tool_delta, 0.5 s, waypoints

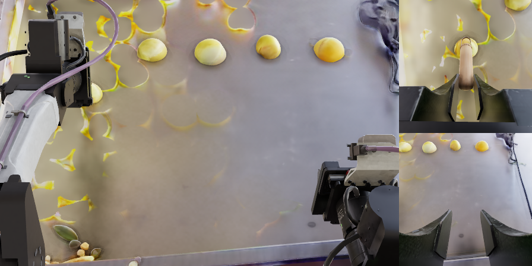R 225 704 415, -2 22 98, 100 0 2, 48. L -213 762 622, -1 66 75, 100 0 1, 23. Camera 852, 1 82 57, 100 -2 0

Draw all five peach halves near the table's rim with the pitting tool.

R500500500500500500499 L432499427500477500477
